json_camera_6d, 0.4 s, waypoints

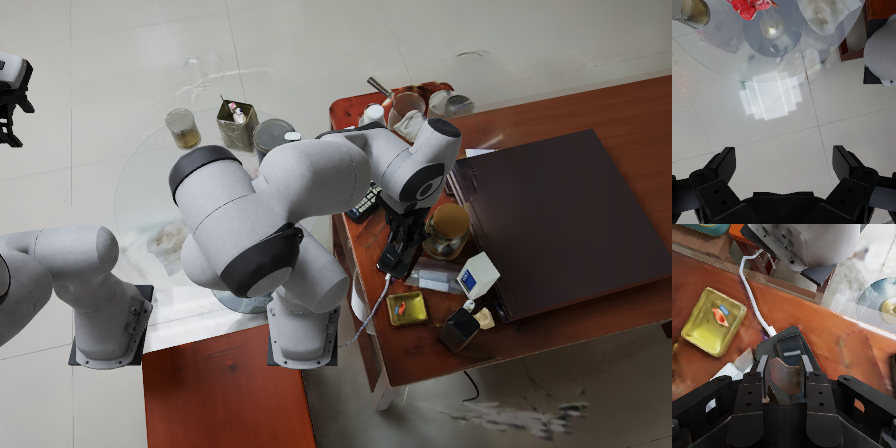R 146 40 1188, -18 68 72, -60 -65 47, 26. L -679 -210 1106, -2 45 89, -1 89 -45, 85. Camera 1260, 0 -45 -89
{"right": {"position": [0.146, 0.040, 1.188], "rotation": [-0.783, 0.344, -0.518, -0.596, -0.652, 0.469], "gripper": 0.026}, "left": {"position": [-0.679, -0.210, 1.106], "rotation": [1.000, 0.017, 0.009, -0.011, 0.894, -0.447], "gripper": 0.085}}

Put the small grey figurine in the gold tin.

{"right": {"position": [0.160, 0.133, 1.170], "rotation": [-0.925, 0.059, -0.376, -0.273, -0.793, 0.545], "gripper": 0.000}, "left": {"position": [-0.679, -0.210, 1.106], "rotation": [1.000, 0.017, 0.009, -0.011, 0.894, -0.447], "gripper": 0.085}}
